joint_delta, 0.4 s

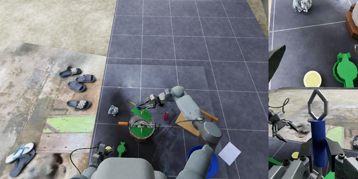R joints 2 56 -50 52 60 17 -85, 499 -31 413, -29 92 -27, 95 30 0, 20. L joints 115 -75 -30 -122 -9 17 1, 285 205 208, 77 -14 -62, -17 -98 0, 101. Camera 73 -28 1434, 49 3 -87, 4 -100 -1

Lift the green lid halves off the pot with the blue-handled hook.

R479422513546518501543480
